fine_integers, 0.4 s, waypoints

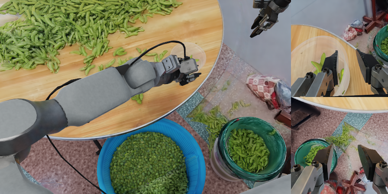R 583 -485 141, 11 18 -98, 85 -53 0, 39. L 531 -258 71, 20 -79 -57, -95 -1 -31, 27. Camera 111 80 830, 44 -15 -89, -31 -95 0
58307,-48469,14142,-26429,-14675,-2784,3922,53081,-25760,7114,16179,-18648,11447,2669

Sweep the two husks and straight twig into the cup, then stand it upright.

58301,-48479,14138,-26426,-14690,-2783,3993,50562,-21970,14727,16165,-18710,11466,5113
